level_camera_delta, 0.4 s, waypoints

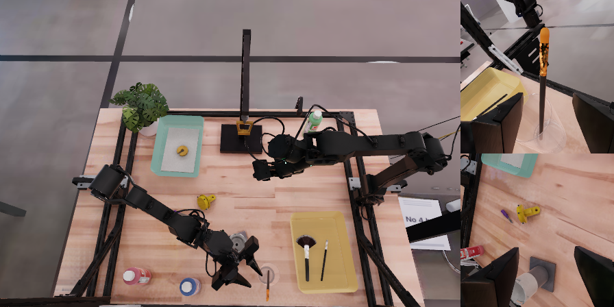R 89 792 302, -59 81 3, 77 55 32, 49. L 58 887 18, 74 37 -56, -67 43 -61, 45. Camera 1025, -1 90 43, 100 1 0

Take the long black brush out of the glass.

R500500500500500500501 L543514468500500500485
